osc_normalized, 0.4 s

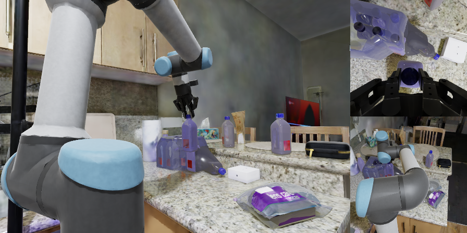R 519 364 306, 33 9 -94, 26 -96 0, 29. Camera -87 -286 271, 62 78 3, 78 -62 -3

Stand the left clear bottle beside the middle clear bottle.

[0.727, -0.416, 0.031, -0.008, 0.010, 0.030, 0.99]
